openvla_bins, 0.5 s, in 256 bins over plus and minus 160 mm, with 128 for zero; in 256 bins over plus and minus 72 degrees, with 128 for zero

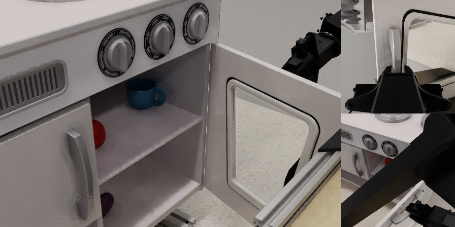R 171 -46 612, -73 58 -35, 25 72 65, 20. Camera 510, 0 -87 -49

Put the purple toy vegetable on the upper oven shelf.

139 104 139 134 127 131 208
